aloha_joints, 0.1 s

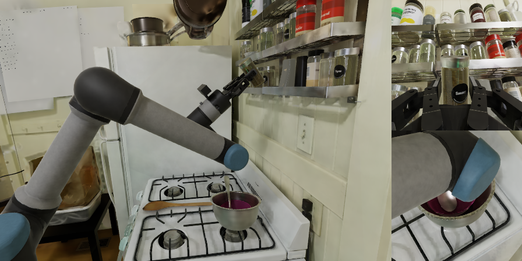R joints -183 -55 86 -253 -102 -7, 698 46 546, 72 -25 65, -29 -96 -5, 39. Camera 262 -520 517, 38 90 -22, 92 -40 -4
[-3.193, -0.952, 1.495, -4.409, -1.781, -0.128, 0.46]

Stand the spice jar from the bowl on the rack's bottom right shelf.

[-3.226, -0.855, 1.310, -4.449, -1.707, -0.142, 0.00]
